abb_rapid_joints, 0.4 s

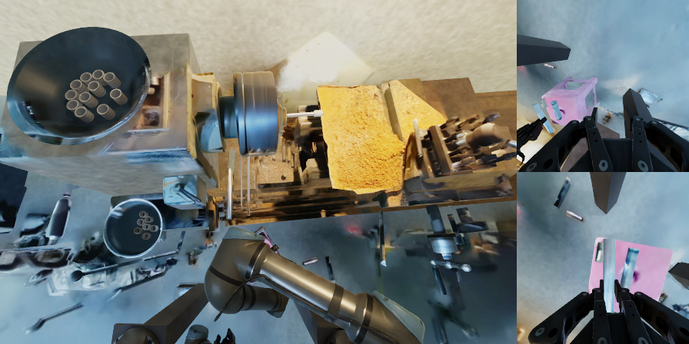R joints -25 -194 -110 34 89 -157, 249 -92 331, 0 0 -100, -67 74 0, 22. L joints -195 -191 -126 43 109 42, -101 113 422, 31 -2 -95, -50 85 -18, 54. Camera 343 -60 1646, 27 2 -96, 1 -100 -1
T_ROB_R: MoveAbsJ [-24.7,-193.9,-109.6,34.3,88.8,-157.0], vmax, fine, tool0;
T_ROB_R: g_MoveTo 22.4;
T_ROB_L: MoveAbsJ [-194.7,-190.6,-126.5,43.2,109.2,42.4], vmax, fine, tool0;
T_ROB_L: g_MoveTo 54.3;

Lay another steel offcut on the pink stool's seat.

T_ROB_R: MoveAbsJ [-10.8,-189.3,-107.0,26.6,88.5,-135.3], vmax, fine, tool0;
T_ROB_R: g_MoveTo 0.1;
T_ROB_L: g_MoveTo 53.7;
